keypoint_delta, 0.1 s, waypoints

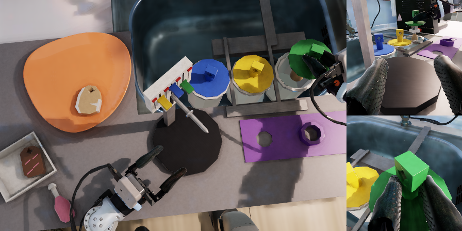R 290 704 312, -47 38 79, 86 -1 52, 20. L -11 725 101, 75 -7 66, 66 0 -75, 53. Camera 803, 0 97 26, 100 0 0

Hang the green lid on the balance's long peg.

R496424502506495506486497494 L500501500502499498496501504
